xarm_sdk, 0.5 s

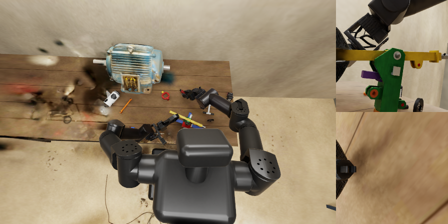R 568 -11 34, 39 46 -80, -73 68 3, 25. L 335 43 129, 60 -79 11, -5 -17 -98, 16. Camera 50 92 1179, 29 2 -96, 8 -100 0
right.set_servo_cartesian([568.2, -10.7, 33.6, 178.0, 37.0, -134.0])
right.set_gripper_position(203)
left.set_servo_cartesian([335.1, 43.1, 129.0, -83.5, -8.2, -144.0])
left.set_gripper_position(132)

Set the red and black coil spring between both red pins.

right.set_servo_cartesian([529.6, -27.4, 61.0, 152.6, 26.9, -164.8])
right.set_gripper_position(0)
left.set_servo_cartesian([335.1, 43.1, 129.0, -83.6, -8.2, -144.0])
left.set_gripper_position(0)
